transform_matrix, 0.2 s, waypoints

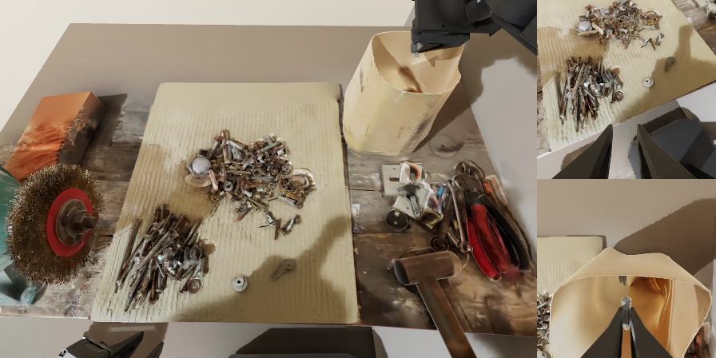R 722 -127 204, 35 0 -94, -1 -100 0, 6. L 317 242 137, 64 -28 -72, -41 -91 0, 24. Camera 355 109 507, 42 -2 -91, 0 -100 1
right matrix: 0.937 -0.007 0.348 0.722 -0.007 -1.000 -0.001 -0.127 0.348 -0.002 -0.938 0.204; gripper: 0.006
left matrix: 0.655 -0.406 0.638 0.317 -0.294 -0.914 -0.281 0.242 0.697 -0.003 -0.717 0.137; gripper: 0.024

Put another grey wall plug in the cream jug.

right matrix: 0.914 0.019 0.404 0.721 0.016 -1.000 0.009 -0.121 0.404 -0.002 -0.915 0.178; gripper: 0.002
left matrix: 0.655 -0.406 0.637 0.317 -0.294 -0.914 -0.280 0.242 0.696 -0.003 -0.718 0.137
